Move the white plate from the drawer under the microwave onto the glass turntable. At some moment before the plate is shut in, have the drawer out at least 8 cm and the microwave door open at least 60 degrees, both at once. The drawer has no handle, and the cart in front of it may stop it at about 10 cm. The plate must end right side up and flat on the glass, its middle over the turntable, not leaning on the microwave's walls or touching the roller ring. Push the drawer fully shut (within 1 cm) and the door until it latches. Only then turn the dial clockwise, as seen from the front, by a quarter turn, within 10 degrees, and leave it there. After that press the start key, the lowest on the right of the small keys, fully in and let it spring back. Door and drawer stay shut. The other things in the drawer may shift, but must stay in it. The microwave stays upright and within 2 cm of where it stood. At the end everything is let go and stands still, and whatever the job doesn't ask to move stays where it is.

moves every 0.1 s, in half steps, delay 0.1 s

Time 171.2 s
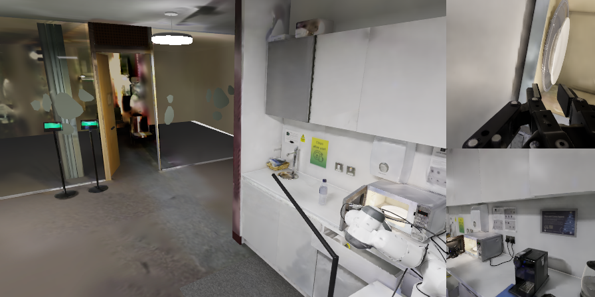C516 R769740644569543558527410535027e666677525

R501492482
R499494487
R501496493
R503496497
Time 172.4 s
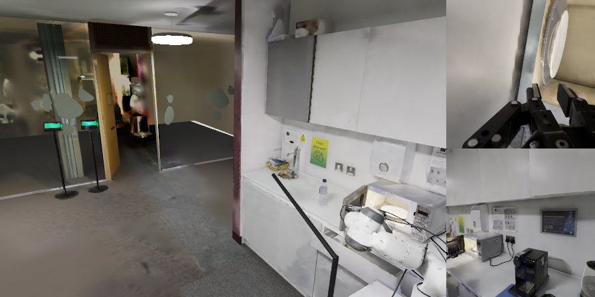C516 R769739641571542557527410533027e665678523

R500502504
R477508496488494498473
R455514486479488496473
R429520475469480493476
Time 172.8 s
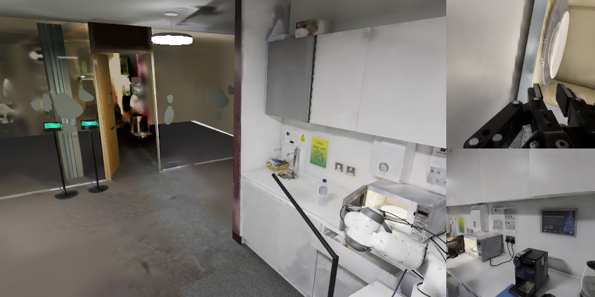C516 R769739641570543557525410536019e664678522

R410524465462476492485
R428522464468480496494
R427524458466480496500
R428528456462480496500
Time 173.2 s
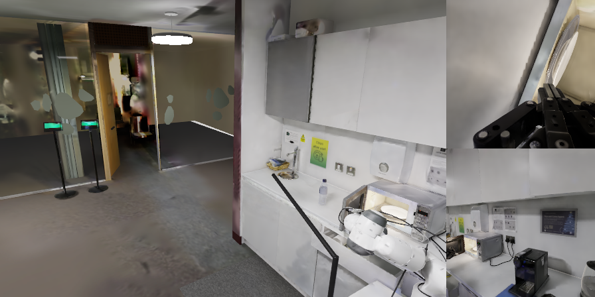C516 R757741639568547557516415551000e662676513

R444526462469484497500
R434528460467480498500
R429530457462478496500
R443528460467482498500
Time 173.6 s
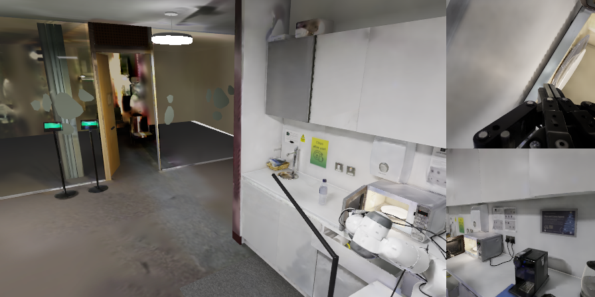C516 R748743635565552555507424564000e663673505

R434528460465480499500
R429532457462478496500
R444528462469482497500
R436532463466480496500
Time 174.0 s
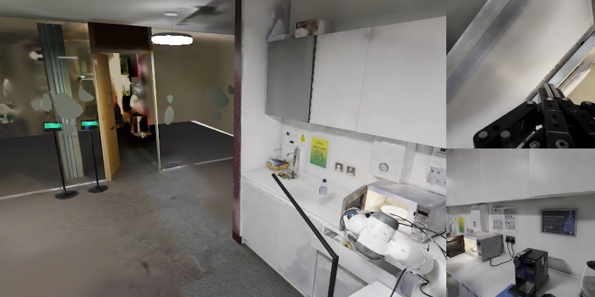C516 R739746631563558552499434575000e664670498

R429536464461478494500
R443532471468482496500
R436536474466478496500
R432542476463476493500
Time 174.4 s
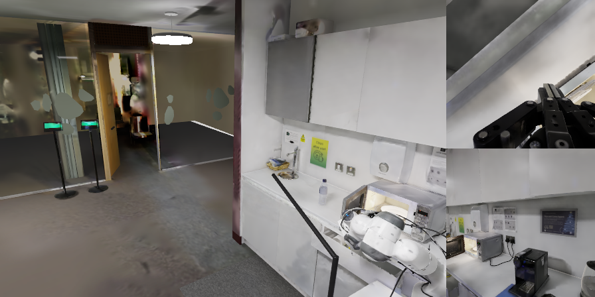C516 R728750626561563548488448584000e666666492

R444538479470480495500e523470497
R436548480468478496500
R432556480465474493500
R444550484470478495500
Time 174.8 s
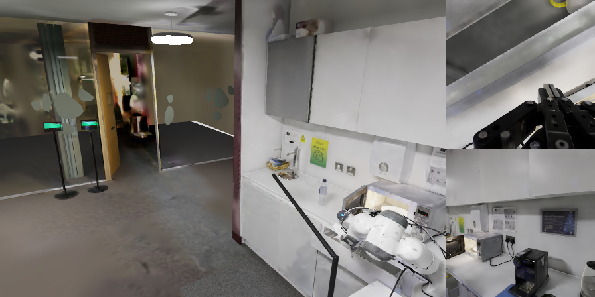C516 R721753624560567545479459589000e668664491

R438554486469478493500
R437560489467474492500
R445554492471478492500
R444560495469476493500
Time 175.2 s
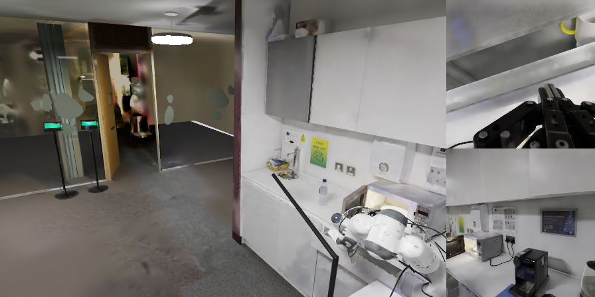C516 R711761621558570541466475591000e669663492

R440562496467474492500
R450554499472478494500
R452562500474480493500
R456572503474480493500
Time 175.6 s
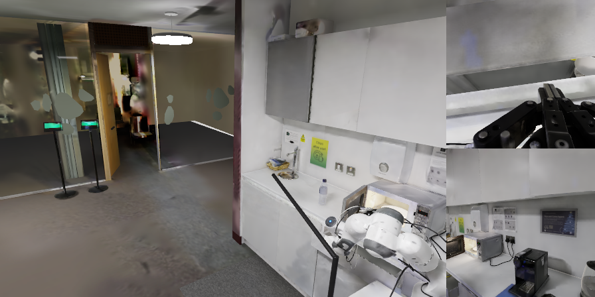C516 R704770620558572538455490589000e668663496

R467560503479484496500
R483562507487490499500
R496564512492494501500
R507560517496494501500
